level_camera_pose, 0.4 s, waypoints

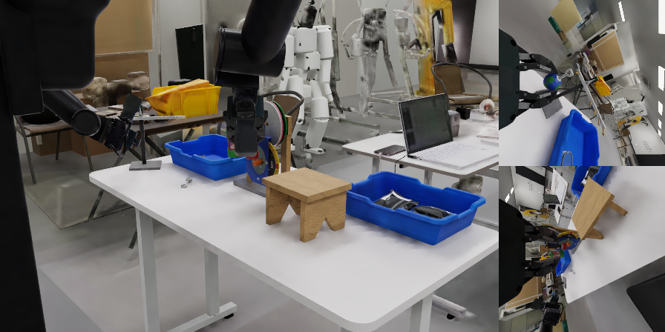R -11 298 1189, -1 64 76, -100 0 -1, 40. L -417 413 1664, -11 31 94, 92 40 -2, 43. Camera 540, 0 30 96, 100 1 0
R497575547499564576400500499040 L396603666489531594592540498043

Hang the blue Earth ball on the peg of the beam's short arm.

L395603669489530595592540498000
